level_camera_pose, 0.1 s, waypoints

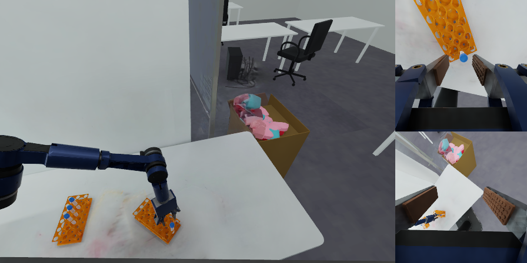R 502 261 228, -2 82 57, 79 36 -50, 75. L -120 819 327, 0 100 -1, 84 0 54, 42. Base. Camera 972, 0 68 73, 100 0 0
R625565307498582557579536450075 L470705332500600499584500554042 B500500500

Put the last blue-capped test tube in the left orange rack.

R625565307499582557579536450075 L472704331501600500585499553043
